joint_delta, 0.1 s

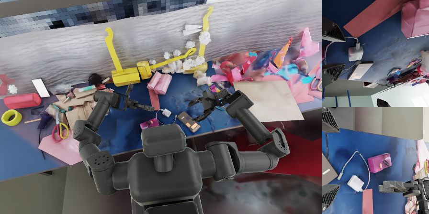R joints -3 -66 4 -117 -28 19 74, 368 -198 143, -4 76 -64, 100 4 -1, 93. L joints -56 32 -53 -69 66 67 -48, 463 30 61, -13 -89 -45, -47 -34 81, 45. Camera -137 9 1206, 47 -3 -88, -11 -99 -2

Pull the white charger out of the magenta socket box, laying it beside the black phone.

R500500500500500500500502 L478529521468531548518513
